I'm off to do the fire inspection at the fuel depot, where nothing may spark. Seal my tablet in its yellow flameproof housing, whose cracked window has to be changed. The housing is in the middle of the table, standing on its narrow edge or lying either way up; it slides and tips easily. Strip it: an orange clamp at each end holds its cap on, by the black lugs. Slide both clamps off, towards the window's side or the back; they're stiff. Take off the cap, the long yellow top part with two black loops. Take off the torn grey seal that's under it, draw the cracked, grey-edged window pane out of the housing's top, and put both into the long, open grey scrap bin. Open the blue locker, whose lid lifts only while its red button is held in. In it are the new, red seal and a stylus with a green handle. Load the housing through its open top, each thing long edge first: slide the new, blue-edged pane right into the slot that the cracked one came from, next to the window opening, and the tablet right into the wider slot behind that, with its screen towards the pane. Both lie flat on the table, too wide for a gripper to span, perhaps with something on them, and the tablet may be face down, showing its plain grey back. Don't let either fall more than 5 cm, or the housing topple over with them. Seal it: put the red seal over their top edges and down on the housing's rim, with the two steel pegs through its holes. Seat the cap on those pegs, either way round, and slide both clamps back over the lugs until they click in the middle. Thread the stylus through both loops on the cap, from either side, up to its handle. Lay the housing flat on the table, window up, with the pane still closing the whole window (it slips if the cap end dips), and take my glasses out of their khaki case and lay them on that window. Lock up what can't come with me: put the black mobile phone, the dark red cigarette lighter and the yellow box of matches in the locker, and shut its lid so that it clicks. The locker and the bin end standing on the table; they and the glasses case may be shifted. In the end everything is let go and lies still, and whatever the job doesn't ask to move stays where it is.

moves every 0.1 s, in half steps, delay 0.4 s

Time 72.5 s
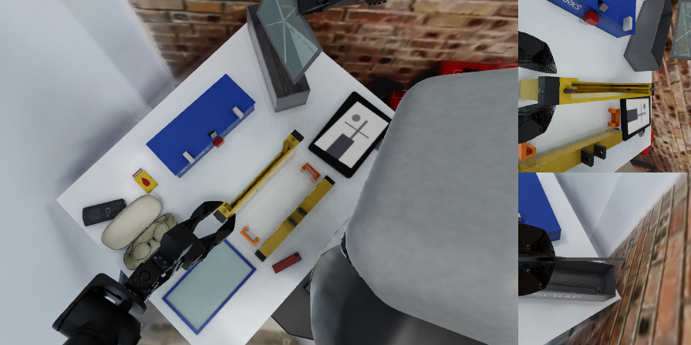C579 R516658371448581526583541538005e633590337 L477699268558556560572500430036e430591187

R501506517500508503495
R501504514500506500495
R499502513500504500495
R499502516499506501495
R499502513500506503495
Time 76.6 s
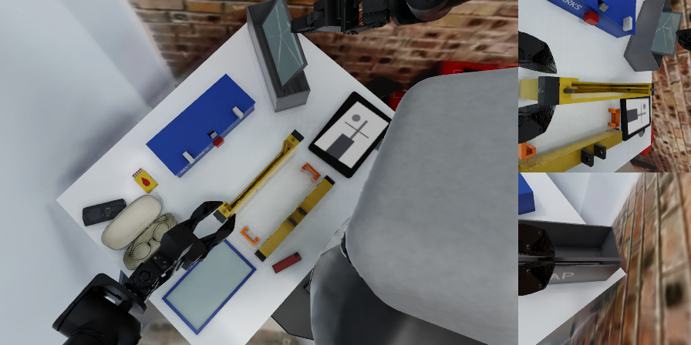C579 R516688380450580532586544524006e620586346 L477699268558556560572500430036e430591187

R506506497
R504504498
R501502499
hold
hold
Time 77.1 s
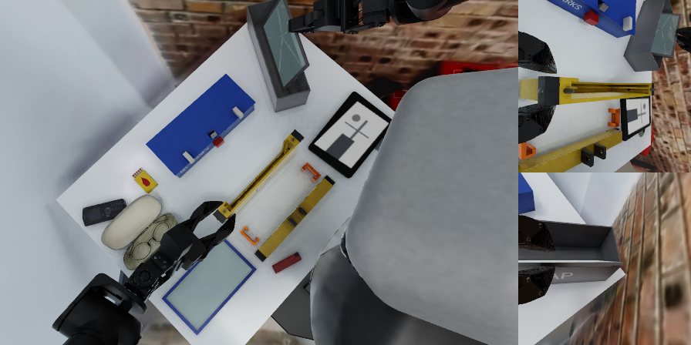C579 R516688381450580532586544525019e619586346 L477699268558556560572500430036e430591187

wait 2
R489472482503496497511 L475470474500500500515
R477442463507492493511 L449440449500500500515
R455448451510486495508 L447436457499494501460
R448474444513484495500 L464444478499492501460
R455496440512484490500 L472444486499492501462
R472500456505490494500 L484464491499494501481
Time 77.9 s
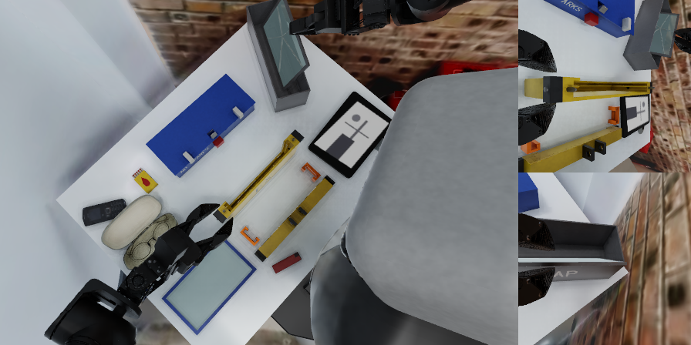C579 R517686378452582532588541526024e619585346 L473695265559556559571499430043e431588183

R471498460507490495500 L500466521496490502495
R465500452511488491500 L510462542490482502500
R454500434511482491500 L515452554489482503500
R470502459507490495500 L516470530493492502500e498458526
R471504460505490494500 L514474532493492505500e497460530
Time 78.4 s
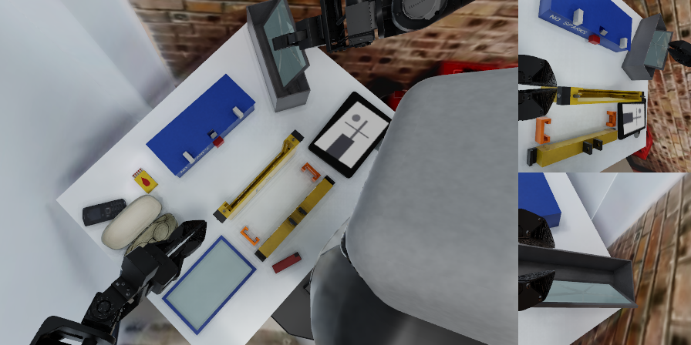C579 R507681366454582534586532539029e610582350 L465683260553559561576499435000e435578168

R464506451510488492500 L512476543487482505500
R455504437512484492500 L521462554490484505500
R472506456505490494500 L516476533494492503500
R470506459505490494500 L516492533494492503500
R464508454511488491500 L512502543490484505500
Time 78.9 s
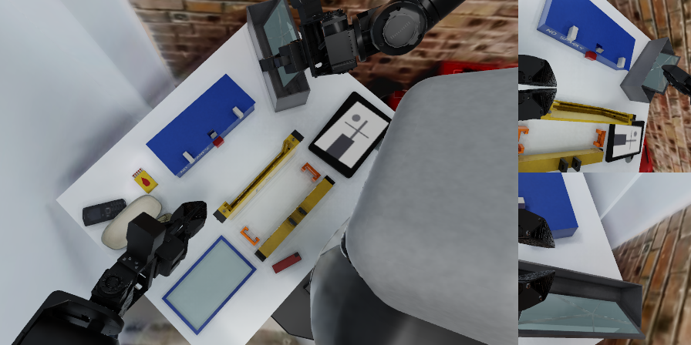C579 R499682355457582537584522550029e595581354 L466676271541566563586496449000e435568174

R453510438511484491500 L521500551487484505500
R471506463507490495500 L517500532492492503500
R471506463507490495500 L519516533494492503500
R464510454510488492500 L512536543489482503500
R452510437510484492500 L518540552487484505500
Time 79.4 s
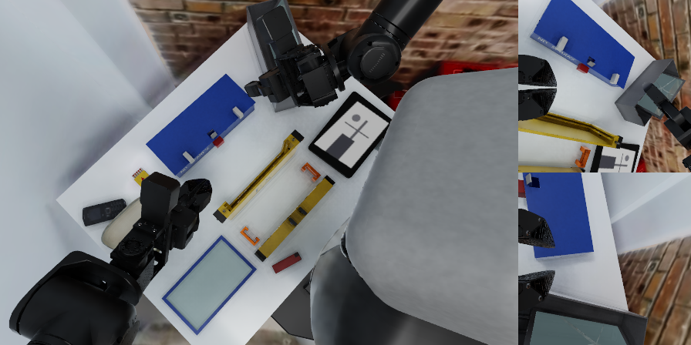C579 R491684342459582539579510560029e576582354 L467673282528573562593495463000e434561186

R470506462507492495500 L514522535494492503500
R488500486 L514530529493492502500
L508546539489484503500
R496498502 L515550546492486503500
R496498502 L513534533496492502500
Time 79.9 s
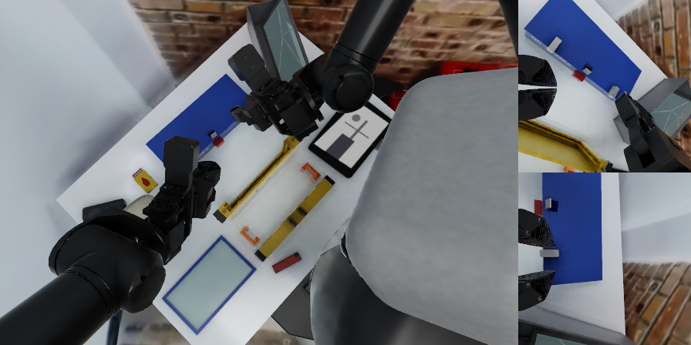C579 R483687330461582541573500569029e559584351 L470679293517579559597496476000e434562204

R496498502 L510530525496494502500
L504528525494492503500
L508526524496492502500
L507522520496494502500
L505518515497494500500
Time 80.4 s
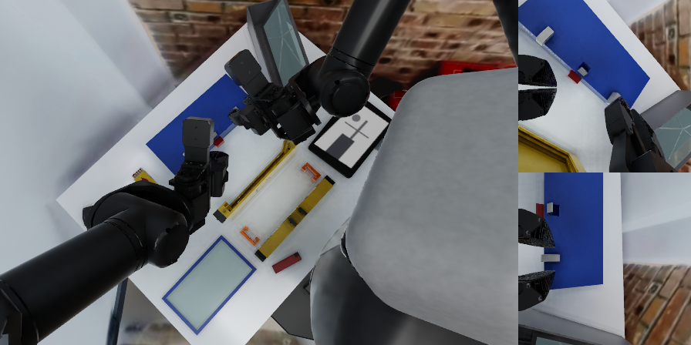C579 R482687329461582542573500569029e557584350 L471689301509583554599498488000e435567220

L503512514499496501500
L503512511
L505510510497498500500
L502510507
L502508510499498501500
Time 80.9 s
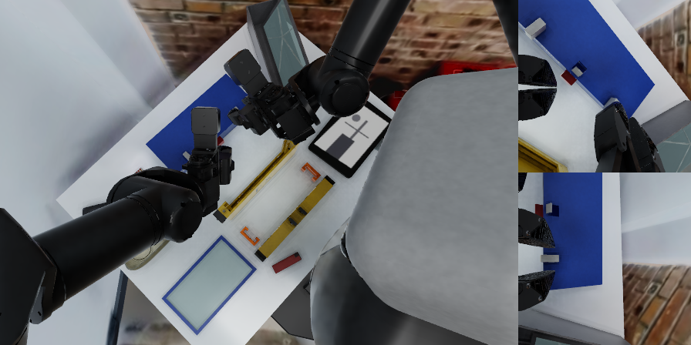C579 R482687329461582542573500569029e557584350 L472694306504586551600499494000e437572228

L502510507
L503504506
hold
hold
hold
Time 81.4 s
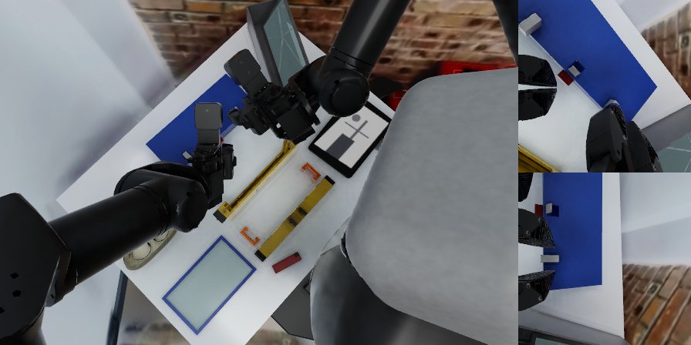C579 R482687329461582542573500569029e557584350 L473697308502587550600500497000e438574231

R500516500 L500526503500498500506
R500532500 L502554504
R506544500 L500560500
R506544500 L496552502
R506544500 L490528508
R504542498 L489512509e495518493
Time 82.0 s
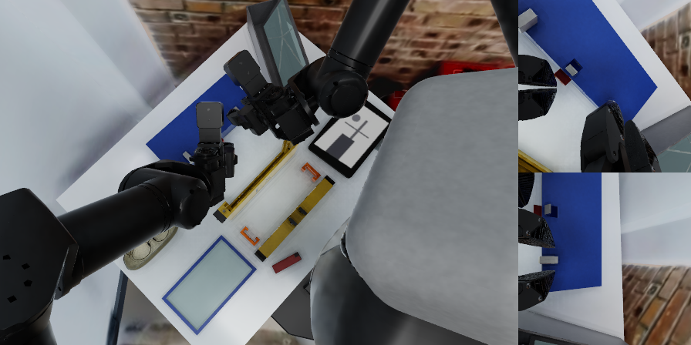C579 R481689329460581542573500569029e556586350 L473700309502586550600500497000e439576233

R506528500 L490504508e492514488
R504512501499500499495 L492500509
R501504501500500500495 L488498513
R503502503500500500491 L488498510
R504502501500500500491 L493498505
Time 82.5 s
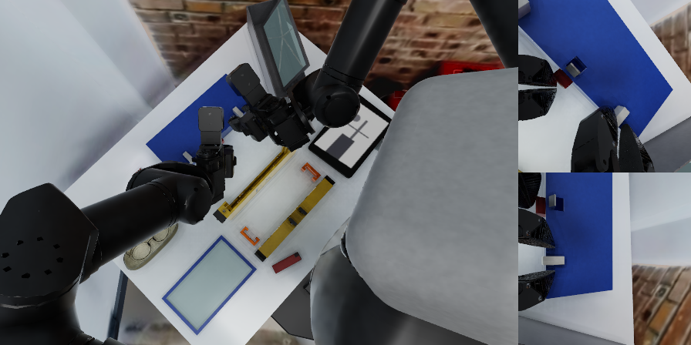C579 R481698329460582542573500569029e554592348 L471709310502587550600500497000e439584235

R504502501500500500491 L497500503
R503500500500500500491 L497500503
R503500500500500500492 L496498502
R501500501500500500493 L496498502
R500500500500500500494 L496498502
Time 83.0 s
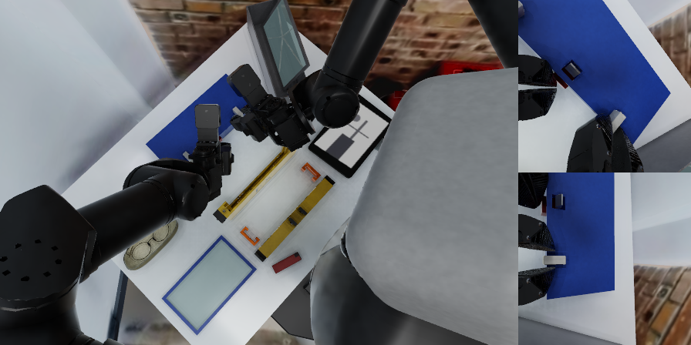C579 R481699329460582541573501569020e554593348 L470709312502587550600499497000e439584235

R500500500500500500495 L496498502
R500500500500500500495 L496498502
R500500500500500500506 L496498502
R499492501
R497484503499500499500
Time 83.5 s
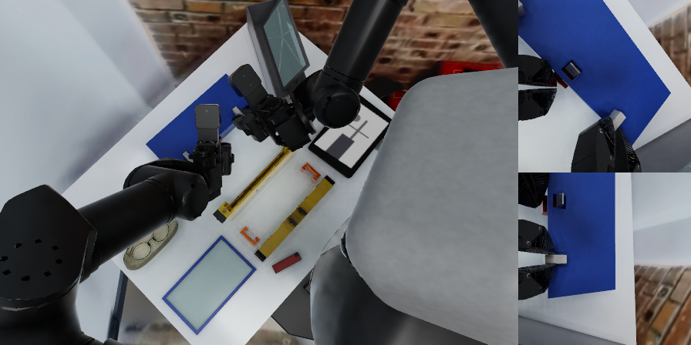C579 R482699329460582541573501569012e554593348 L470709312502587550600499497000e439584235

R497482503
R496486502 Le495510490
R496488502 Le494512489
R496486502499500499500
R494484500
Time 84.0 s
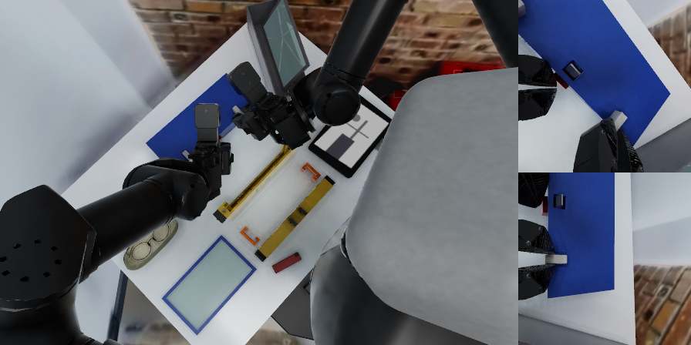C579 R482698330461582541573500569012e555592349 L470709312502587550600499497000e439584235

R494484500
R494488500
R496492499
R496494499
R497494497
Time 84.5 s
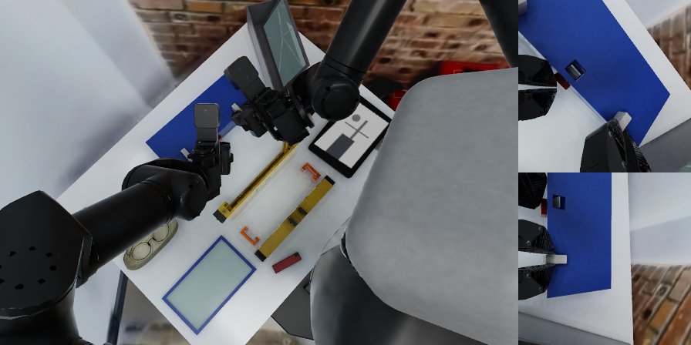C579 R481696330462583540573500569012e556589349 L470708312502587550600500497000e438585233

R497496497
R497496497
R497496497
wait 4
R492478506497500497500 L509474478500500500530
R484458515 L512446457500500500530
R476450524499500499500 L495440452501502499523
R476456527499500499500 L477450454500502497509
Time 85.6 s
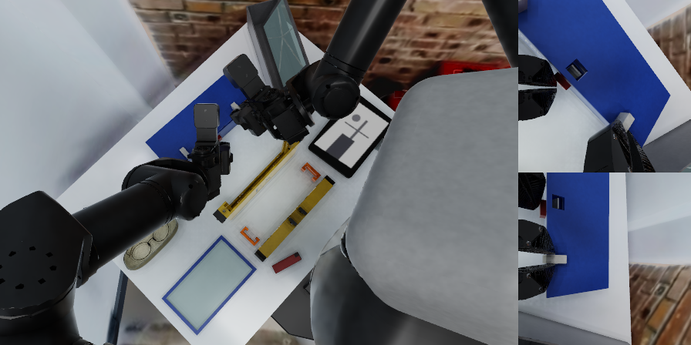C579 R481694330462583541573500568012e556588350 L469709312501587550600500498000e438585232

R477464525497502500500 L474462460
R474466528 L474462463
R472466531499502499500 L471458457
R473470530 L471464463
R472472534499502501500 L471462463
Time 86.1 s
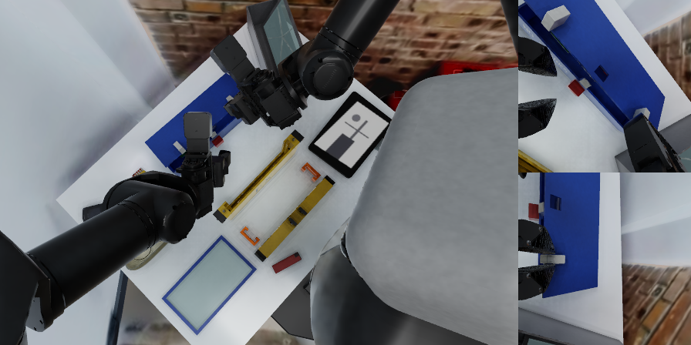C579 R478686333465586537572500569013e558581350 L467697303501586550600500498029e434576222

R472476534 L470458459
R471476535500504500500 L473462464
R468480541499504499500 L489482482
R463482547497502497500 L502496491
R457484556497504497500 L508502494
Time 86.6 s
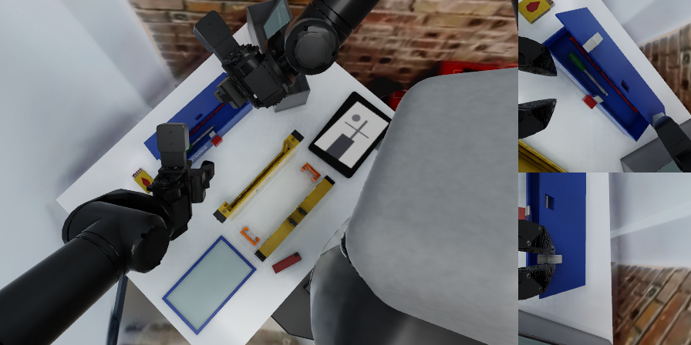C579 R473680338466587535572500570012e559576350 L458687294502587550600500497029e432568209

R457492556 L508502497
R463502553500504497500 L508502497
R472510542497502494500 L508502497
R487510529 L507502495
R493514523 L504500498
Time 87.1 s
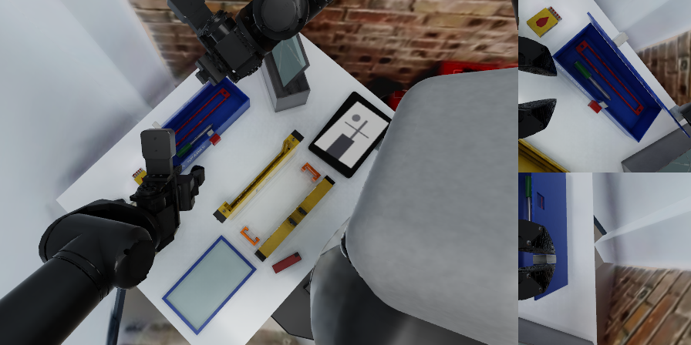C579 R464675347468589532572501570013e556573348 L455683291501586550600500498029e432565203

R493516523 L503500500
R495518523498504496500
R501518517498502496500
R503518514
R503518514498502496500
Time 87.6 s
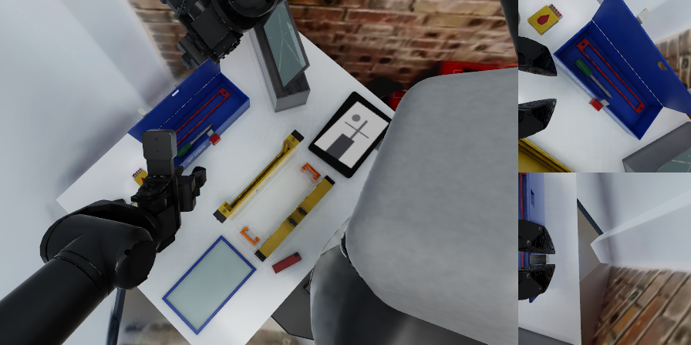C579 R456675354469590531572501570013e550573346 L455684290502587550600499498029e432565203

R503520514497502494500
R505520513
R506520511
R509520511
R512518508500502494518
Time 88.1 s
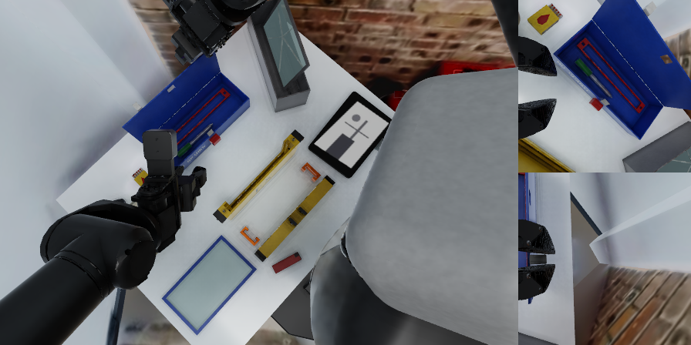C579 R453676357469591530572502569013e548574345 L456684290502587550600499497029e432565203

R513516506500502494518
R509510508500502497514
R506506508501502499505
R506506505
R507506507
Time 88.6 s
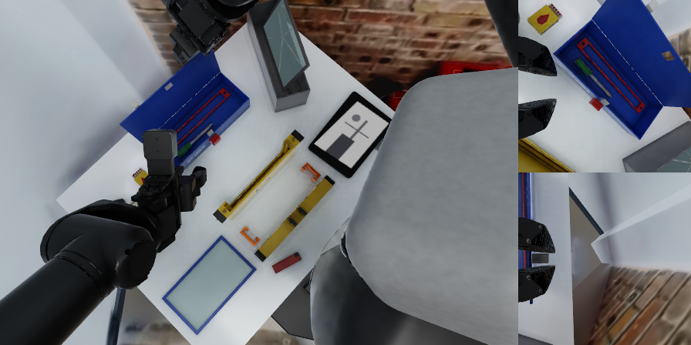C579 R453678358471591529572501569020e546576344 L456684291502587550600499497029e432565203

R504506504e504510504
R503504503
hold
hold
hold
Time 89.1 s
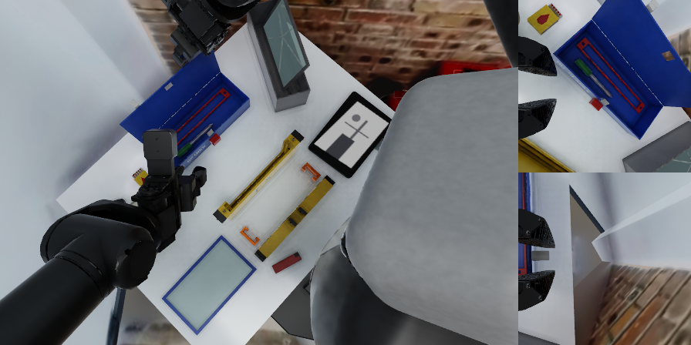C579 R453679359472591529572500569029e546576344 L456684291502587550600499497029e432565203

hold
R497476503 L501500469496510499533
R497454503 L501500439491522498533
R493448505 L494502435490518499525
R498454487500492500495 L493502437490518499509
R504458471499484499495 L498502431490522496500
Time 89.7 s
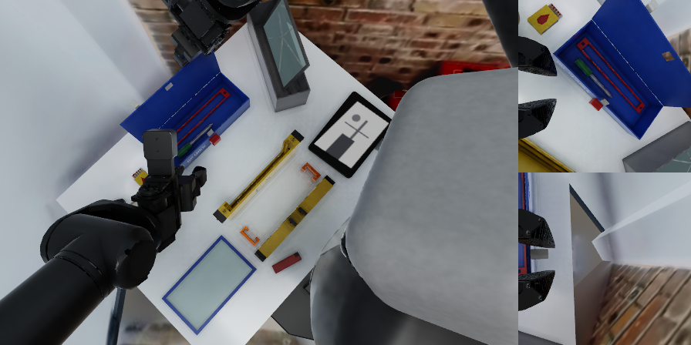C579 R454678359473592529573500569029e546576344 L456684290503587550600499495033e432564202

R503462473500484500491 L496502436490518496500
R501480469501480499491 L496506436491518498500
R504498457501474496492 L498510431490522499500
R504502457501476496495 L500512435490518496500
R505504459500476497500 L498514436490518496500
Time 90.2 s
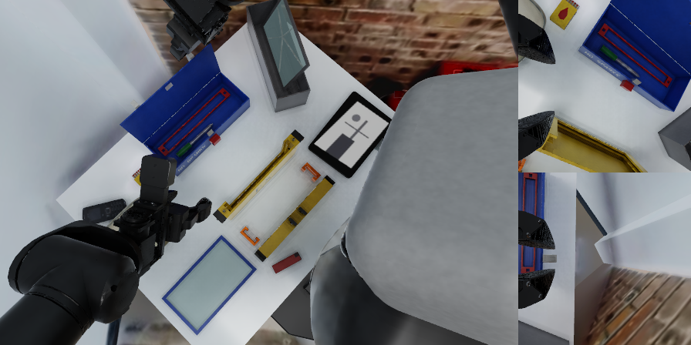C579 R454668356471592527568500574025e548571345 L457684273515591540597495475061e434560193

R506506457500472497500 L498520431489522498500
R507506460500474494500 L500522435490520496500
R504506466501476496500 L501524436490518496500
R501508469501474499500 L498530434490520496500
R504510469500474497500 L497530435491520498500
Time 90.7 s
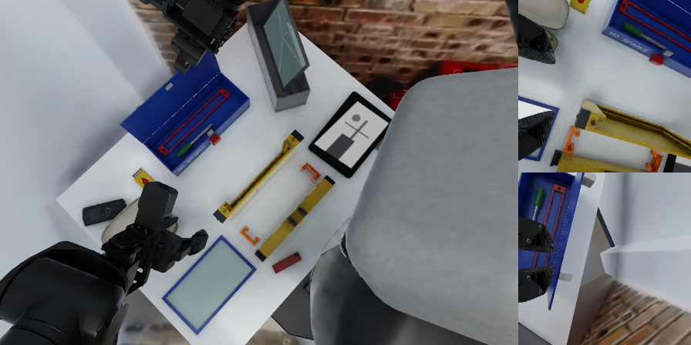C579 R455667346468593521550498587016e549568344 L457686257524593528589490457061e435559186

R504512471500474497500 L497534435491518498500
R500512476500474497500 L501538433490518496500
R502514477500474497500 L500538435490518496500
R499518480501472499500e494514500 L501552455491512498500
R502524480500468497500e493518502 L497568473494504500500
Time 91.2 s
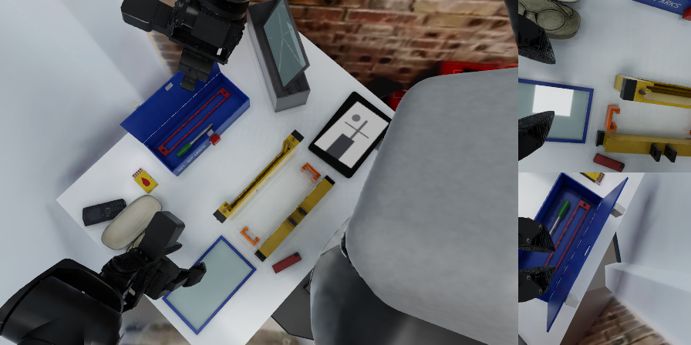C579 R456669337467594513528497596016e547567343 L457693240530594514578484440061e435560185

R501516482499478499500 L499548486
R497516486499476501500 L500518494
R496524483497464500500 L497504503
R499534486499462499500 L496502502
R498536493499464499500 L497502500
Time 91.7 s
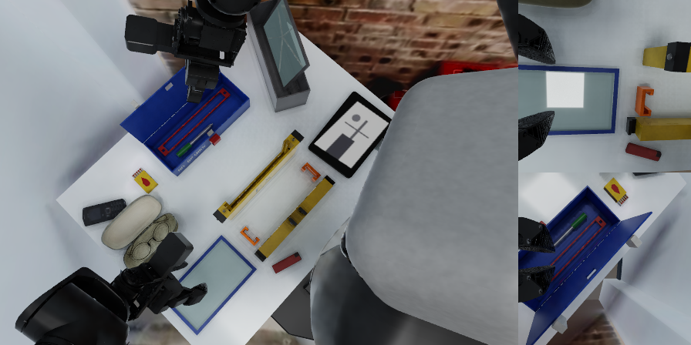C579 R456673331467594504502496600016e545569342 L458705229533594505571478433061e433566187

R498536496497464500500 L497502500
R497536500499462501500 L497502500
R500540500499462501500
R499540499499464499500
R500542500499464499500
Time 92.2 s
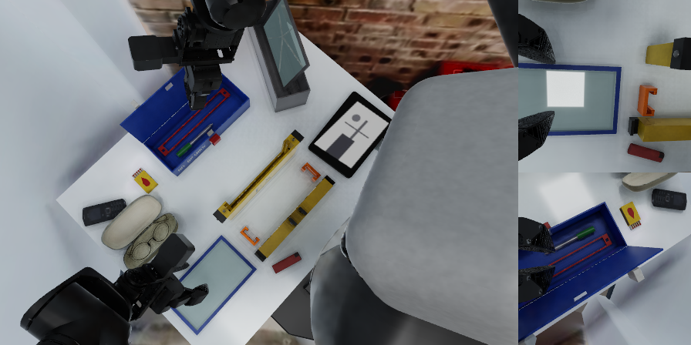C579 R455680328466594491470499595016e543571341 L458706229533594504571478433061e432567188

R497542500499462501500e493546502
R503546503499476499500e497550503
R500540497497492500500
R498530496
R500524497500496500500
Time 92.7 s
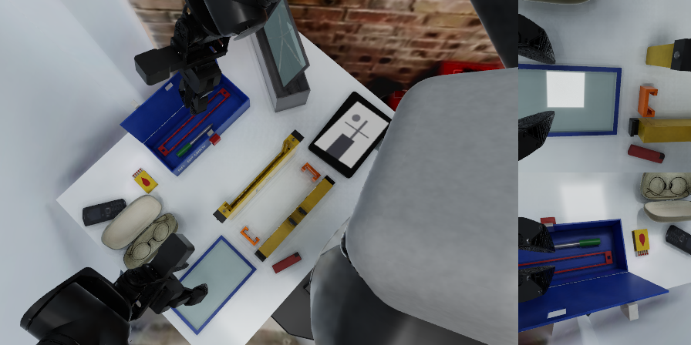C579 R453688327471593478438499578016e540577340 L458706229533594505571478433061e432567188

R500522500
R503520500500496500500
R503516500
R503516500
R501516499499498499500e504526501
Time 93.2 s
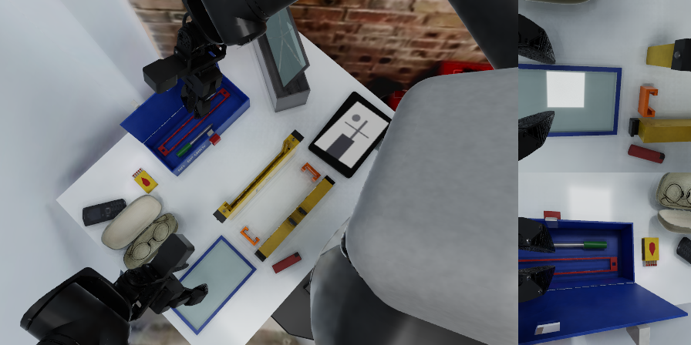C579 R453696327473593475431500573016e539585340 L458706229533594504571478433061e432567188

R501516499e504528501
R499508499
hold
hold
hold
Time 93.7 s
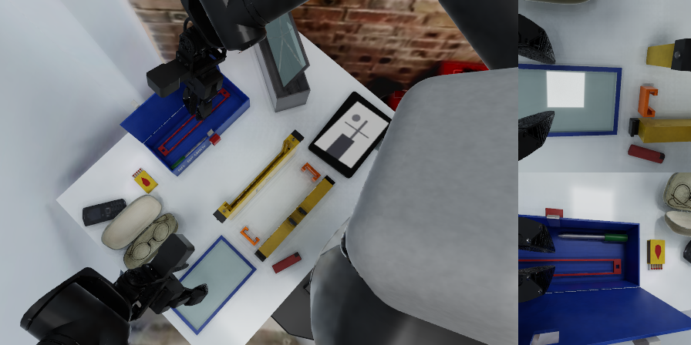C579 R453700328474593474429500571016e539588340 L458706229533594504571478433061e432567188

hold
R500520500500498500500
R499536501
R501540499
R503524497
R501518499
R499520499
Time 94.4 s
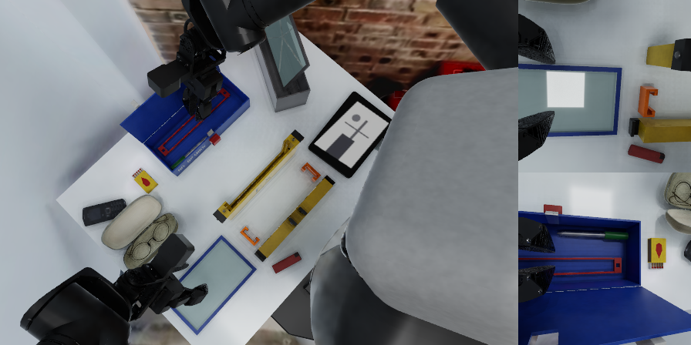C579 R453703328473592473429500571016e539591340 L457706229533594504571478433061e432567188

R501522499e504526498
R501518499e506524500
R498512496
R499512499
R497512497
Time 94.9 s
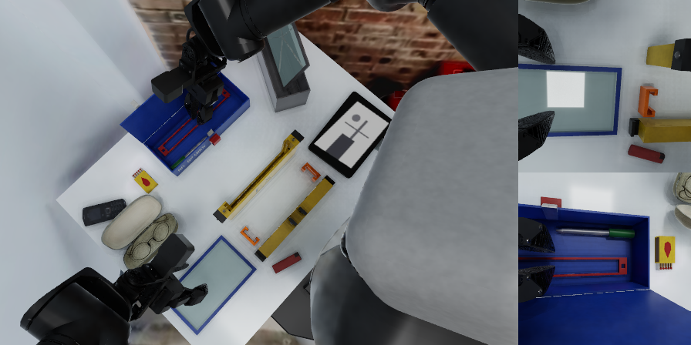C579 R453709328474593473429500570016e538596338 L457706229533594504571478433061e432567188

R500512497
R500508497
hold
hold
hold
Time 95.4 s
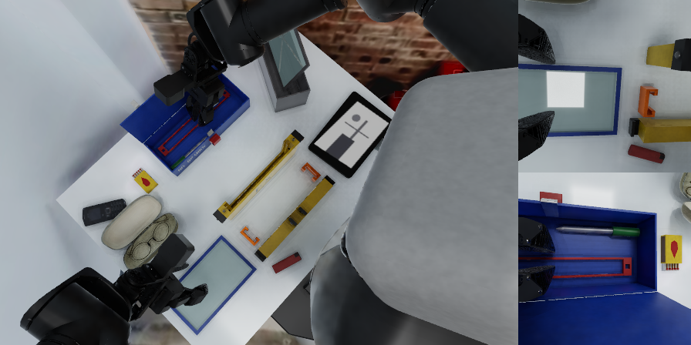C579 R453712328474593473429500571016e538600338 L457706229533594504571478433061e432567188

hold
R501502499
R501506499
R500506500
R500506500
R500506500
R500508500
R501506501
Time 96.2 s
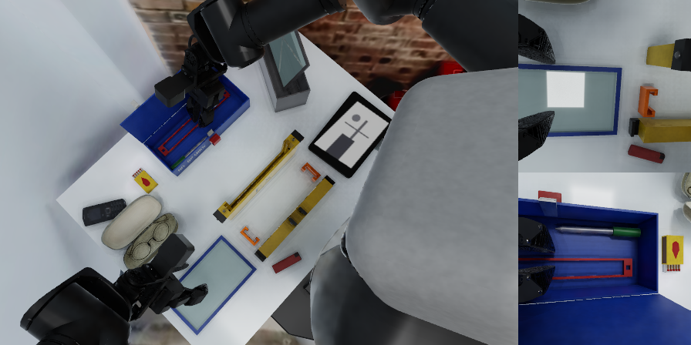C579 R453713328474593473429500570016e538601337 L457706229533594504571478433061e432567188

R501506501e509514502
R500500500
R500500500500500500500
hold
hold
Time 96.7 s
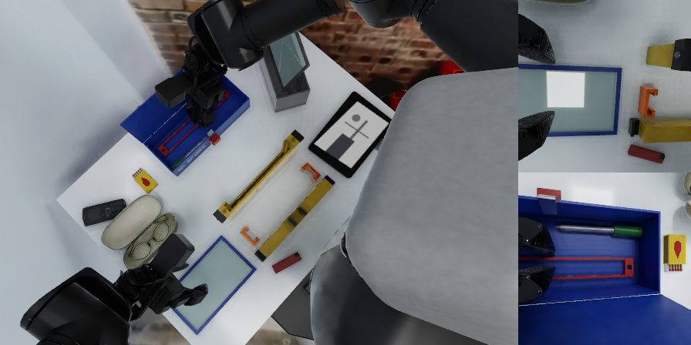C579 R452714328474593473429500570016e538602337 L457706229533594504571478433061e432567188

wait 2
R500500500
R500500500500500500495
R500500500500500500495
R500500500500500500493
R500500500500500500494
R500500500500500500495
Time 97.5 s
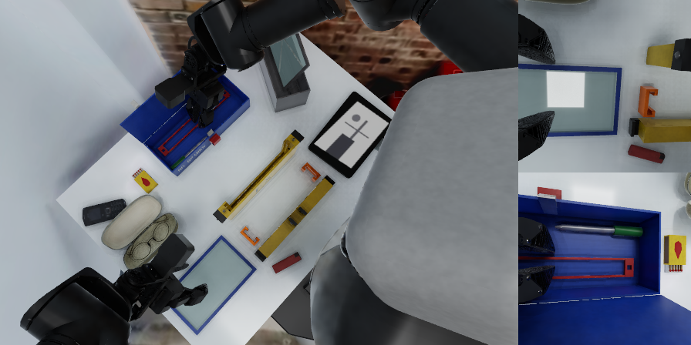C579 R452714328474593473428500570016e538603337 L457706229533594505571478433061e432567188

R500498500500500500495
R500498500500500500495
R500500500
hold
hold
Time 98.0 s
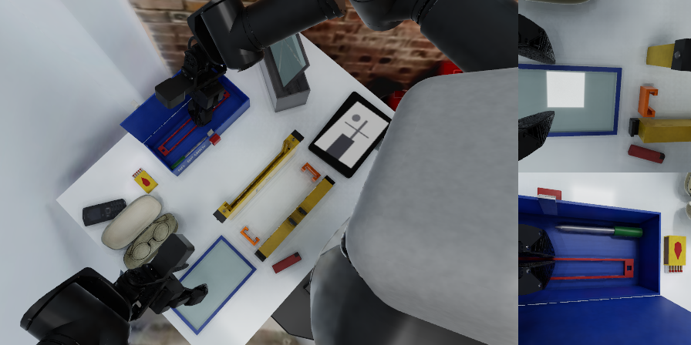C579 R452714328474593473428500570004e538603337 L457706229533594504571478433061e432567188

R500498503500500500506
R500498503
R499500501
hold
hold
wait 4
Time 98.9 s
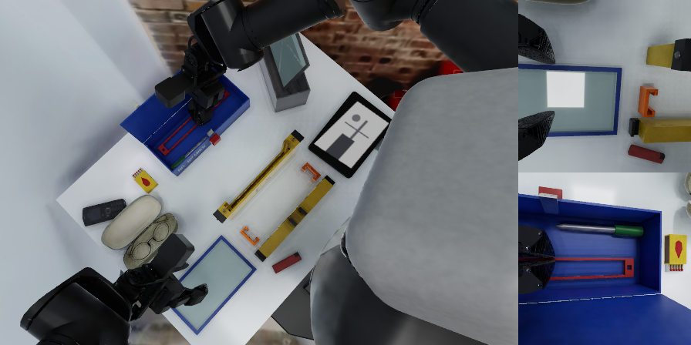C579 R452714328474593473428500570003e538603337 L457706229533594505571478433061e432567188

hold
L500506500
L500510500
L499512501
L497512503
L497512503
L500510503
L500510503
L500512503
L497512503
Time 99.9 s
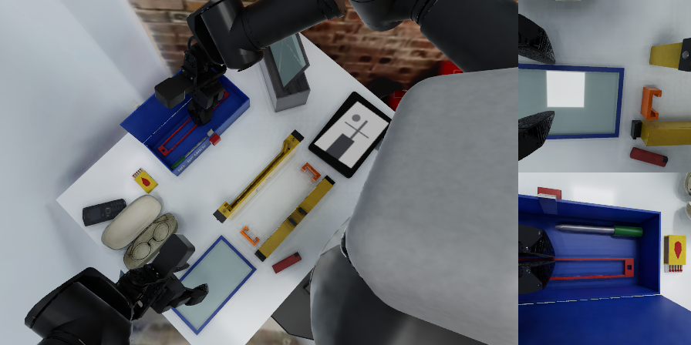C579 R452714328474593473428500570003e538603337 L457709228533594504571478433061e431569189

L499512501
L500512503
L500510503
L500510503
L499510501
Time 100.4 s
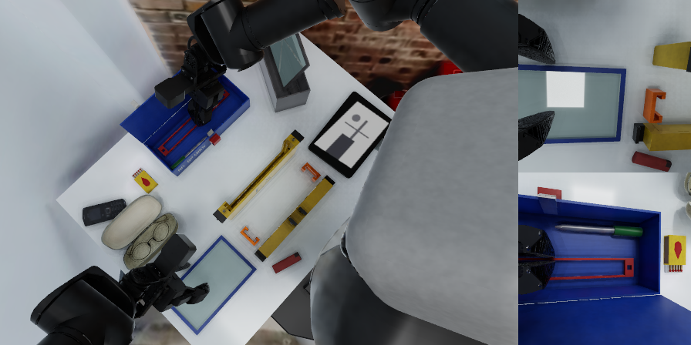C579 R452714328474593473428500570003e538603337 L457712228533594504571478433061e431572190

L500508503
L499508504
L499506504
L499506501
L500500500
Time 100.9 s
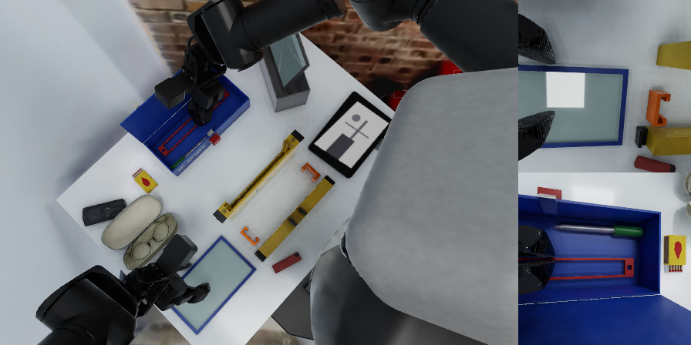C579 R452714328474593473428500570003e538603337 L457715228533594504571478433061e430574192

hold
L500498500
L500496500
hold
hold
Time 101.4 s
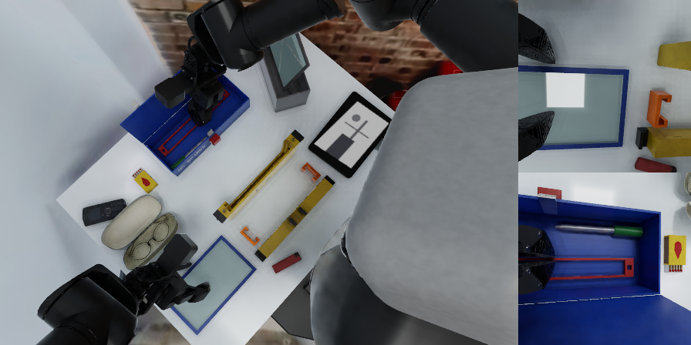C579 R452714328474593473428500570003e538603337 L457716228533594504571478433062e430575192

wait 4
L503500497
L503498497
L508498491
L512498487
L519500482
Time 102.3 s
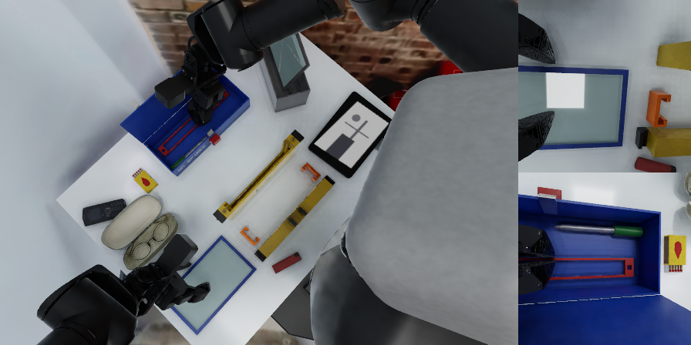C579 R452714328474593473428500570003e538603337 L458715228533594505571478433062e430574192

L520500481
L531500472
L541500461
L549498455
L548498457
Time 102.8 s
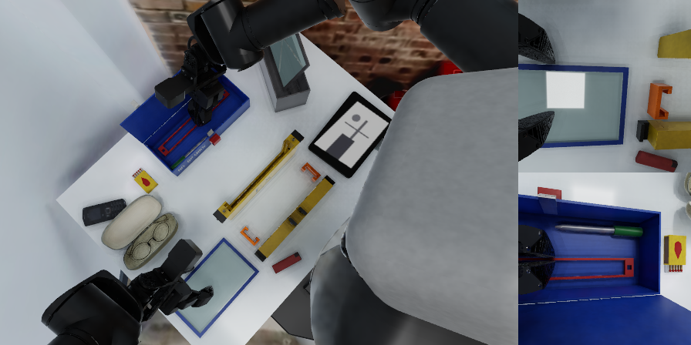C579 R452714328474593473428500570003e538603337 L460715226533594505571479433062e430574190

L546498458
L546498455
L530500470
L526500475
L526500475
